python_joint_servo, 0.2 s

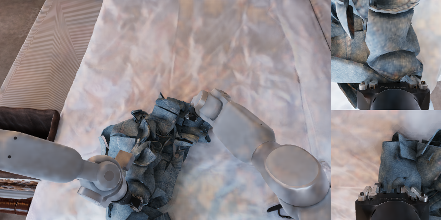R joints 21 86 -89 39 -126 18 23, 760 33 86, 49 31 -81, -87 20 -45, 38. L joints 135 48 -71 -119 -150 14 -38, 343 121 85, 7 -19 -98, -17 -97 18, 31. Camera 108 -31 990, 56 14 -81, 24 -97 0
right.servo_j([0.374, 1.508, -1.559, 0.677, -2.191, 0.314, 0.402])
right.gripper.move(0.038)
left.servo_j([2.356, 0.833, -1.234, -2.077, -2.614, 0.237, -0.659])
left.gripper.move(0.031)

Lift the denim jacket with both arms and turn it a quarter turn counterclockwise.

right.servo_j([0.354, 1.513, -1.566, 0.658, -2.194, 0.306, 0.406])
right.gripper.move(0.000)
left.servo_j([2.412, 0.869, -1.282, -2.065, -2.652, 0.222, -0.736])
left.gripper.move(0.000)
